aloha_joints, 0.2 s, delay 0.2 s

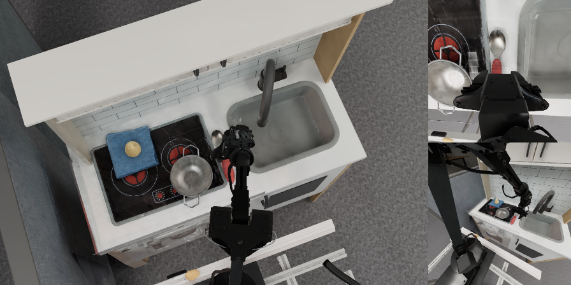R joints -23 19 23 12 50 -29, 297 -94 103, 3 11 -99, -1 -99 -11, 36. Camera 2 39 1325, 26 -9 -96, -31 -95 0
[-0.404, 0.327, 0.405, 0.214, 0.866, -0.498, 0.69]

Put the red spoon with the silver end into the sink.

[-0.396, 0.385, 0.424, 0.232, 0.796, -0.515, 0.62]
